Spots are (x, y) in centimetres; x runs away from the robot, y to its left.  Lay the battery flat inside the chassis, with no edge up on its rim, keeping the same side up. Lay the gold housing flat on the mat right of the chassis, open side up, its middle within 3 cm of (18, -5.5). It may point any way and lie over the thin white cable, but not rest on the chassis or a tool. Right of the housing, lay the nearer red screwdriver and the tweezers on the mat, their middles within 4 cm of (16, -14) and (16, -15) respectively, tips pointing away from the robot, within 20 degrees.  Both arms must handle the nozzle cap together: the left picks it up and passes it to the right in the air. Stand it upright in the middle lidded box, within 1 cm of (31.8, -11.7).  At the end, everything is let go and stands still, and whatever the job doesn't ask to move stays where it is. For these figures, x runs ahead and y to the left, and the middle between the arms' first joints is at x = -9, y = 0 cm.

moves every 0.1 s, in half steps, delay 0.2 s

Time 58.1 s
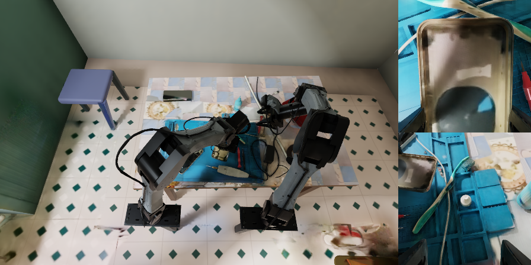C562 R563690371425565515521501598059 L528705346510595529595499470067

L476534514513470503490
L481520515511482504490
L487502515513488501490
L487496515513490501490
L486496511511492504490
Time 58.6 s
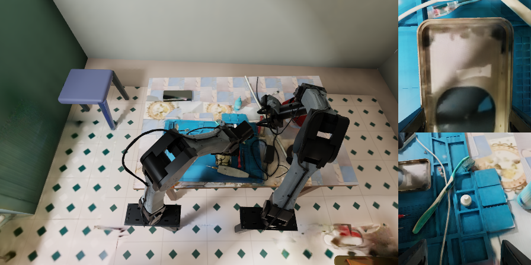C562 R563690371425565515521502598059 L527710344504594533600499492067

L484496512509492504490
L486494509509494504490
L489494507507496503490
L495494503
L499492504
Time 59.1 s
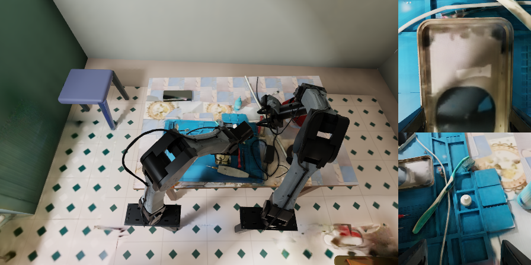C562 R563690371425565515521502598059 L526711345502593536600499496067

L503492503
L502492502
L504492499
L504494499
L502494500
hold
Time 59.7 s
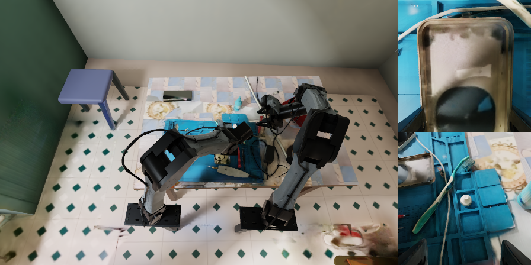C562 R563690371425565515521502598059 L525710346501592538600501497067

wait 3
L502510500496500501490
L504520499
L503524497494498501490
L505530497492498500490
L503534497492498502490
L505536497492498502490
L505532497492500502490
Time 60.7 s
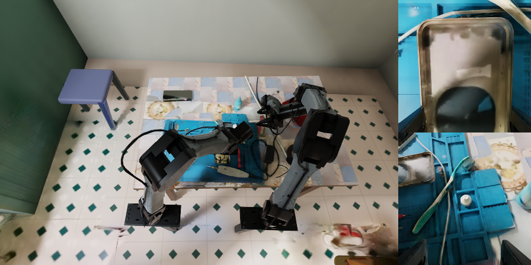C562 R563690371425565515521502598059 L525710346501592539600500497067

L505528497492500502490
L505524497494500501490
L505522497494500501490
L505522497494500501514
L503522497494500501511
